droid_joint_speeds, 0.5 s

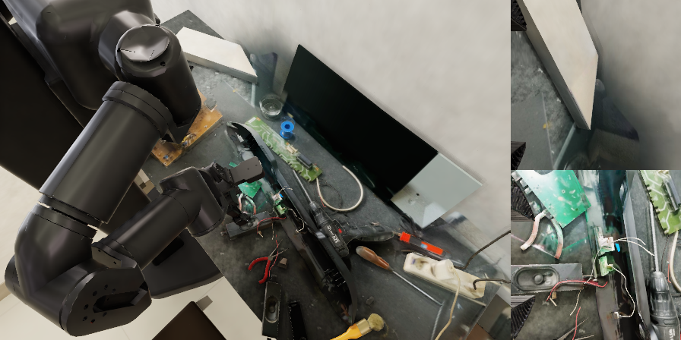R joints 80 -26 -12 -149 -60 30 -41, 66 -301 114, 32 -13 -94, -37 -93 1, 77. L joints 57 12 4 -142 6 26 -1, 266 231 162, 80 -10 -59, -15 -99 -3, 105. Camera -115 -567 957, 30 35 -89, 75 -66 0

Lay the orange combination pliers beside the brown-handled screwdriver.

[0.02, -0.07, 0.76, 0.33, 0.97, -0.32, 0.20, 0.26, 0.00, 0.00, 0.00, 0.00, 0.00, 0.00, 0.00, 0.00]
